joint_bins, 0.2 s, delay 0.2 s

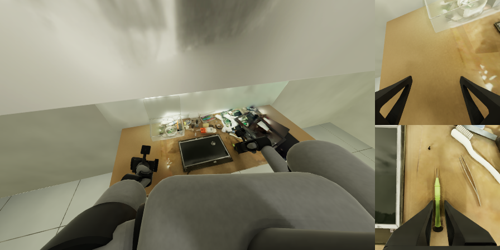R joints 16 40 5 -115 20 60 -16, 448 -315 13, 41 11 -90, 23 -97 -1, 21. L joints 55 44 18 -149 27 41 16, 344 280 79, 72 14 -68, -1 -98 -21, 89. Torso joints 678. Base. Camera 64 61 672, 69 -3 -73, -3 -100 2

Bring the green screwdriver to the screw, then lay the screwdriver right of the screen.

128 127 128 128 128 128 128 16 128 128 128 128 128 128 128 252 128 128 128 128
